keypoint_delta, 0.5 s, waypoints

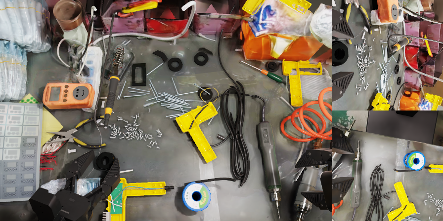R 269 544 64, -20 98 7, -11 -10 99, 44. L -156 703 132, 33 43 84, 94 -10 -33, 63. Camera 749, 0 94 35, 100 0 0

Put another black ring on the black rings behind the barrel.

R500500500500500504501501495 L498479493503501499494502500
